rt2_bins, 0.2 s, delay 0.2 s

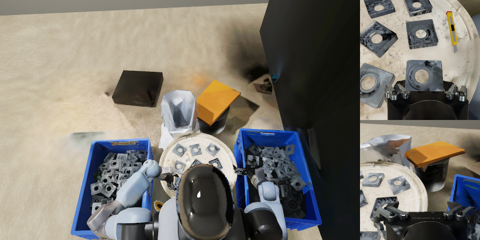R 426 -322 126, 79 23 -57, 27 -96 -1, 103. L 336 80 19, -4 -49 -87, -100 8 0, 80. Camera -100 46 1399, 57 0 -82, -3 -100 -3

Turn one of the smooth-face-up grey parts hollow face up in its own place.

0 128 128 128 128 128 128 0 129 126 150 113 146 144 158
